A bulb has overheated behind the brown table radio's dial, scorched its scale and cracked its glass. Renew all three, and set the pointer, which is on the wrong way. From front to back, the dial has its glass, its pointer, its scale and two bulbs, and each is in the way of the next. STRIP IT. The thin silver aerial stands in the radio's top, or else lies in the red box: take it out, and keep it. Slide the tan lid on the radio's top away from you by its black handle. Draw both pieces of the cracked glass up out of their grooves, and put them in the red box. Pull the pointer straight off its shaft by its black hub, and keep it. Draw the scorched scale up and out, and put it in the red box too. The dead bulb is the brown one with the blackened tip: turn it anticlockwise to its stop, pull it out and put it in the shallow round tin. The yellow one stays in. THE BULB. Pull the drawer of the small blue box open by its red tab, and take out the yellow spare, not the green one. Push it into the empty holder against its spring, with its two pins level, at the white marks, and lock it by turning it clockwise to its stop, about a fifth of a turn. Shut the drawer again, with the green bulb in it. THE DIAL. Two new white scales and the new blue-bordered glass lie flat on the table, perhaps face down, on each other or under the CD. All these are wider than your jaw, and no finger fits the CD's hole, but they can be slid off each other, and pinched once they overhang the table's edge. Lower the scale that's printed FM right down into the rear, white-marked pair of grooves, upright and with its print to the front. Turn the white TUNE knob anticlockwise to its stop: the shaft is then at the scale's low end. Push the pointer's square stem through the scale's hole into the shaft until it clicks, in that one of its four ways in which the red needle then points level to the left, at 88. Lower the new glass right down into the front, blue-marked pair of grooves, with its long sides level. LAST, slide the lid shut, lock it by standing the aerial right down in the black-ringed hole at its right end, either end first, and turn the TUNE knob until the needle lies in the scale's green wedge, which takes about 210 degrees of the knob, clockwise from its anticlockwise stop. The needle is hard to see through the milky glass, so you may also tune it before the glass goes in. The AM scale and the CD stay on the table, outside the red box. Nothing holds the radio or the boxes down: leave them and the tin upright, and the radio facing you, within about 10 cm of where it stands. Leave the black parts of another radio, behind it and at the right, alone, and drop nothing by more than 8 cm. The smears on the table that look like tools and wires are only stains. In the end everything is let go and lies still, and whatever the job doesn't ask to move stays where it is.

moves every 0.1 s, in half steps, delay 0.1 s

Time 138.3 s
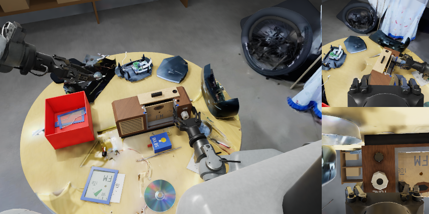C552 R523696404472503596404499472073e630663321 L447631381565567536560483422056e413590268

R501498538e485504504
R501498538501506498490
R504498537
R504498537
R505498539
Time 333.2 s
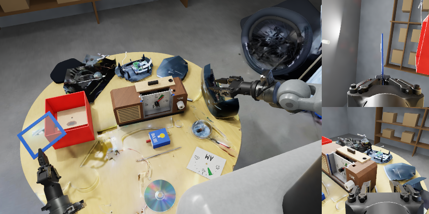C552 R554675414431545556559491580046e675603320 L400675341456471585502594533004e446649204

L496510559498498486497e492520538
L500512581496500483497e490524552
L507512599495502481497e487526564
L511510614493504475497e484526576
L522504630492508474497e482522586
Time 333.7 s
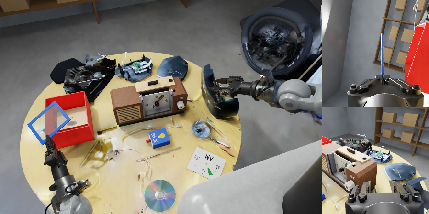C552 R554675414431545556559491580046e675603320 L400680362453485587520594527004e443653218

L533492643492510474497e478518600
L548482654492514473497e476510610
L565470660491518472497e473500615
L576456660487522475497e472488619
L589442655486526476497e473474621
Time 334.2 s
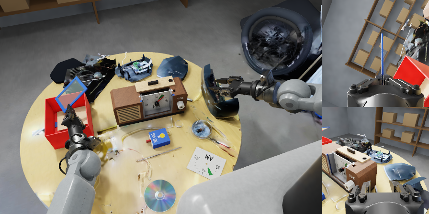C552 R554675414431545556559491580046e675603320 L414678400464507593547588512004e438654244

L602428645485528478497e472462623
L610416632484530482497e473448621
L615406616482532486497e473434617
L613400596481532489497e476424610
L611394575482530492497e478414600
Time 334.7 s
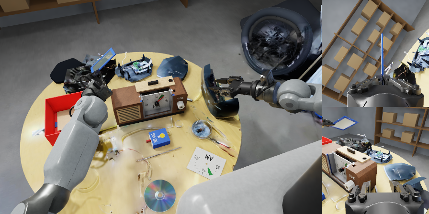C552 R554675414431545556559491580046e675603320 L443660431494528596561577481004e431641272

L605394555480528496497e482408590
L598398536479528497497e485404579
L585402520480524500497e489402565
L571408507483520504497e492404553
L563418497483518504497e494410543
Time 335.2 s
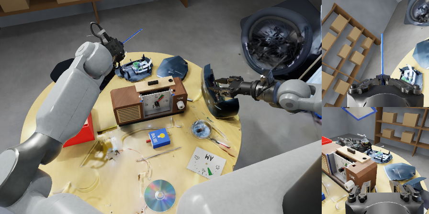C552 R554675414431545556559491580046e675603320 L469638438517546587555569453004e428619290

L548428490485516504497e496418533
L536436487488512503497e498428523
L525450487490508502497e499440517
L517464490492506503497e501456512
L509478495495504502497e501474507
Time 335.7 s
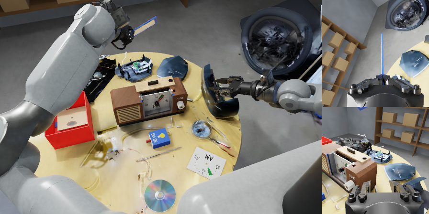C552 R554675414431545556559491580046e675603320 L478625434525557579548563439004e427603297

L502488501e500488504
L497496501
hold
L499494502
L499494502
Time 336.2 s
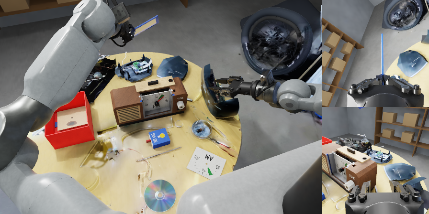C552 R554675414431545556559491580046e675603320 L479623434525558578548563438004e427600298

L499494502
L499496502
L499496502
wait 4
L509514495496502500497e502496505
L531554483479508502497e512486518
L555600463461516505497e524472535
L561628440447520507497e536460547
L548630421437520509497e543450552
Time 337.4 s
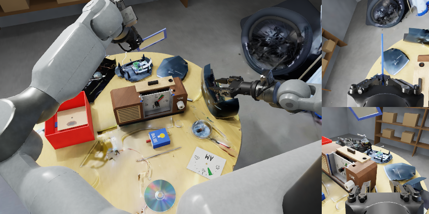C552 R554675414431545556559491580046e675603320 L490641426531575558539545420004e432595303

L527612409435518513497e549444552
L505582410441514515497e550442546
L485552419450508515497e545448537
L476528439461502514497e536458527
L480510465476500509497e524474515
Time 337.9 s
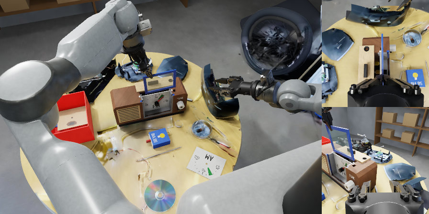C552 R554675414431545556559491580046e675603320 L493660404526596510525503403004e442584313

L490502489492498503497e510488507
L496500498
L496502500
L496502498
hold
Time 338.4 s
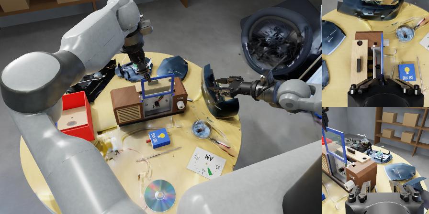C552 R554675414431545556559491580046e675603320 L492660402525597507526500403004e444581315

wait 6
L498506499
L498512499
L498516499
L501518498e505488502
L500516500e507482503
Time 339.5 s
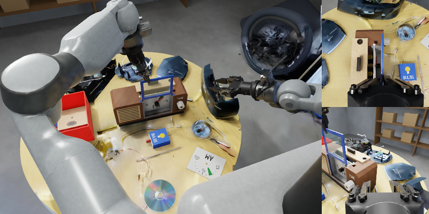C552 R554675414431545556559491580046e675603320 L492663402526596507527499404004e444581315

L496506500
L499504502
L501506503
L502510501
L500512500e507486503
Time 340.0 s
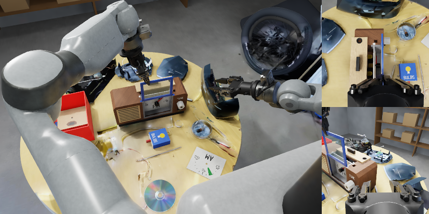C552 R554675414431545556559491580046e675603320 L491665402525597507526500404004e445579315

L500510500e507486503
hold
hold
hold
L500518500
L500538500
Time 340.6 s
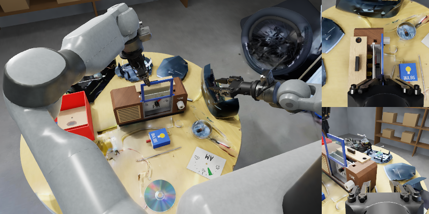C552 R554675414431545556559491580046e675603320 L491666402525597507526500403004e445579315

L500554500
L500556500
L500554500
L500552500
L500552500
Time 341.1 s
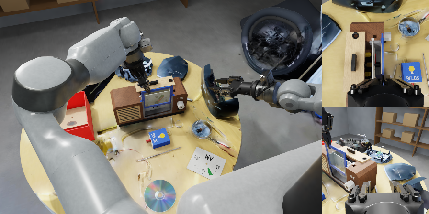C552 R554675414431545556559491580046e675603320 L491679402525597507526500403004e446585317

L500552500
L500550500e508516508
L500546500e510514507
L498534499
L500524500
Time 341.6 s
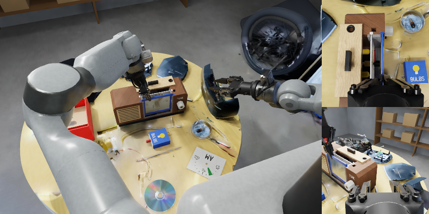C552 R554675414431545556559491580046e675603320 L491690402525597507526500403004e447589318

L500512500500500500514
L500506500500500500512
L500502500500500500509
hold
hold
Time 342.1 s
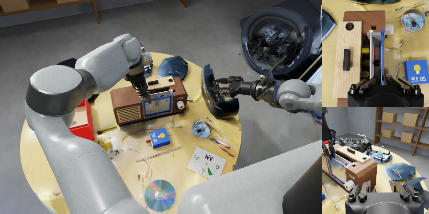C552 R554675414431545556559491580046e675603320 L491691402525597507526500403014e448590318

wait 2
L501486498
L501468498
L500454500500500500508
L501450503501500498508
L502470501501500498505
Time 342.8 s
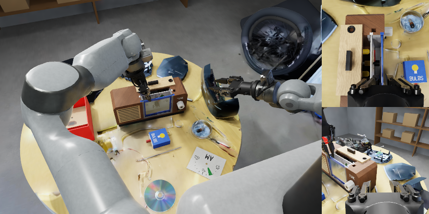C552 R554675414431545556559491580046e675603320 L491685402525597506526500403021e447587318

L500488500
hold
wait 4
L506496511503502497500e500508500
L520490539513504486500e496528498
L531482568523506473500e492554494
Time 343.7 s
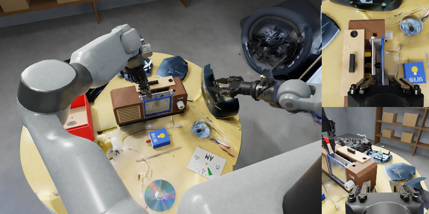C552 R554675414431545556559491580046e675603320 L494682406529595510524503403022e446589317

L523478582529504469500e487572490
L508474582532500468500e487576485
L493480567527498473500e489564484
L486490542516496483500e494544489
L492498518505498493500e500520496
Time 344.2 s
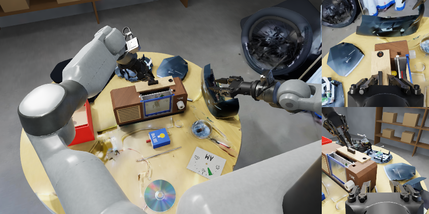C552 R554675414431545556559491580046e675603320 L495676423550581530525520405022e444602314

L500500504
hold
L503502499
L503502499
L503504499
L503502499
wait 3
L503512499
L503524499
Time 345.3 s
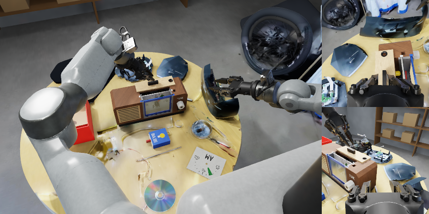C552 R554675414431545556559491580046e675603320 L495676423551581530525520405022e444604314

L500532500
L497530501
L501522487
L505516474
L507510464
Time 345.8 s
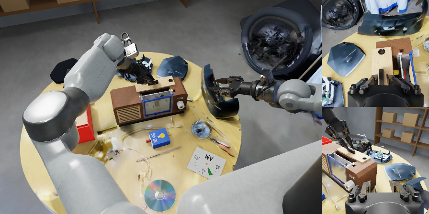C552 R554675414431545556559491580046e675603320 L496682422551580531525520405022e442607312

L510506458
L510506457
L510506457
L511504461
L512504464
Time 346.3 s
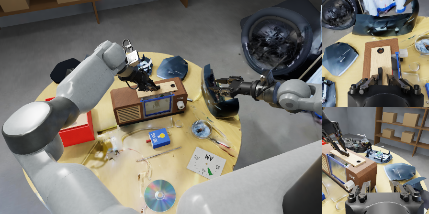C552 R554675414431545556559491580046e675603320 L498682412551581531525521405022e436607306

L508504473
L507504479
L503504488
L503504493
L500494500
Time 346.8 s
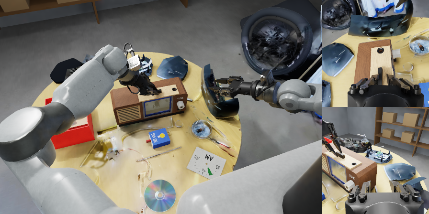C552 R554675414431545556559491580046e675603320 L499682409551581531525521405022e433607303

L498484504
L498468504
L500454504
L500466504
L497486503
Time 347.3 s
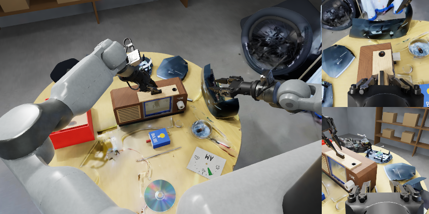C552 R554675414431545556559491580046e675603320 L500676409551581530525520405022e432605303

L496500500
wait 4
L506518466495502496500e488508484
L523546399483506488500e468520458
L530556378479508489500e466524452
L521534428487506494500e484514476
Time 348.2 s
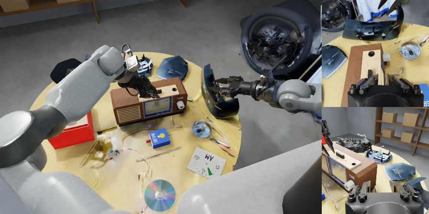C552 R554675414431545556559491580046e675603320 L502683394556580522523510403022e429606299

L513504481
L504498500
L504498500
L504498500
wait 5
L498522484498496499500e495512487
L493576436493490501500e480536456
L487636372485486504500e466560417
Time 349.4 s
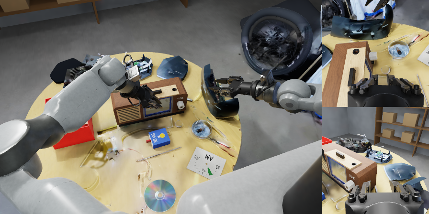C552 R554675414431545556559491580046e675603320 L503688388556580522526508404022e426611292

L492656328482486507500e463566394
L501630328483488508500e471552398
L508576377491494505500e481530428
L510528443e492512468
L504504486
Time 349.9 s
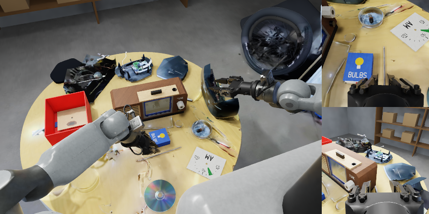C552 R554675414431545556559491580046e675603320 L501715357550585518535500406022e420621274

L500502500
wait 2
L497512501499502502495
L495522502499502502495
L498528499
L497530497
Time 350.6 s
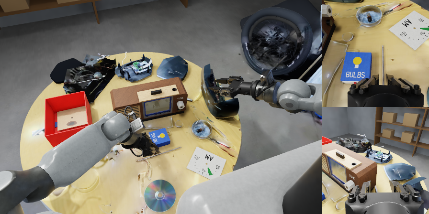C552 R554675414431545556559491580046e675603320 L501717357549585518534500406018e420622274

L499526497
L499522497
L501516498500500500495
L501514498500500500495e500494509
L499512497500502500490e500492509
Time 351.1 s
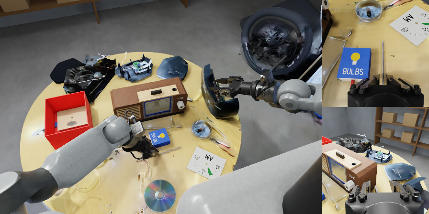C552 R554675414431545556559491580046e675603320 L501722357549585518535500406014e421623275

L498506499500502500493
L498504499500500500491
hold
hold
hold
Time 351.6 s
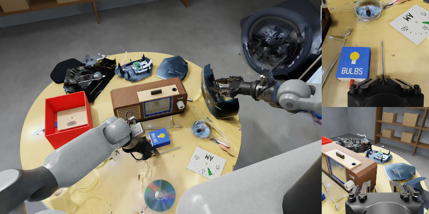C552 R554675414431545556559491580046e675603320 L501722357550585518534500406004e421622276

hold
L499494497
L499486497
L498470499
L499460502
L500470504
L503486503e498488505
L500496500e499492506
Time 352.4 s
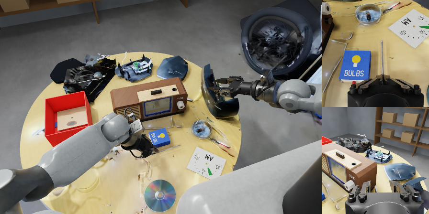C552 R554675414431545556559491580046e675603320 L501717357550585518534500406004e420620275

hold
hold
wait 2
L501496503500502500497e500498504
L504494506503508503497e503498508
L510492513510514507497e505498513
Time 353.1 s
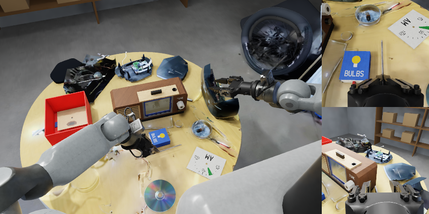C552 R554675414431545556559491580046e675603320 L501717357549585517532501405004e420619276

L516488518516522509497e507496518
L519482521519528513497e508494526
L521478527521534518497e510494531
L521474531524538519497e512492533
L524470535528542521497e513488534
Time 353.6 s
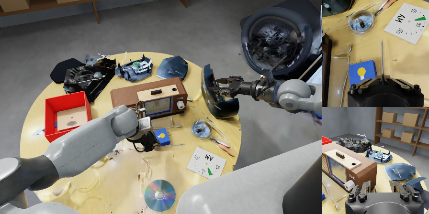C552 R554675414431545556559491580046e675603320 L504712363542588521505521402004e422617282

L521466537528546525497e514486537
L523462543530548531497e518486543
L519456550534548532497e518482543
L521450553533548534497e519480541
L517446556534548537497e521478542
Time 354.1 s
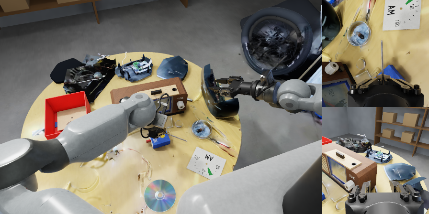C552 R554675414431545556559491580046e675603320 L508703375527591532456541420004e426613292

L519438561536546538497e522478540
L515432561537542540497e522476538
L518424563537540540497e522476538
L521420562537538540497e523474536
L522416560536534538497e522474534
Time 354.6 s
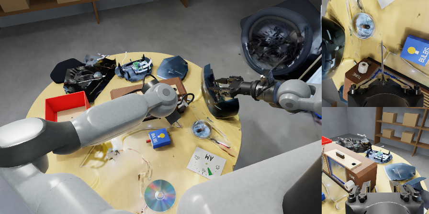C552 R554675414431545556559491580046e675603320 L511685392511583555417537459004e431608301

L522416554534528537497e522476529
L522416549533524534497e521478527
L526422540529522528497e518480523
L520430533526516525497e514482517
L517440525522512520497e513486515
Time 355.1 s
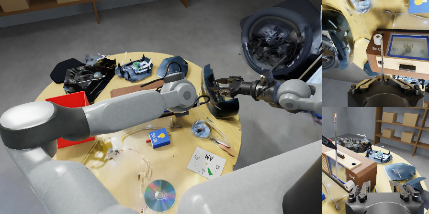C552 R554675414431545556559491580046e675603320 L515664404502566575403518486004e436603307

L517456516514510513497e509490510
L511474509509506508497e506494507
L505488504e503496503
L504496500
hold
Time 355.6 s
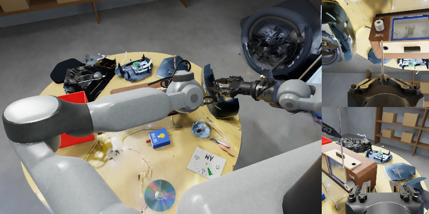C552 R554675414431545556559491580046e675603320 L518658407501561579401512492004e438601310

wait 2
L500494520506504507497e505500504
L497488556517514521497e511498509
L495490561518516523497e510498511
L492500534508508512497e505498504
L496500509
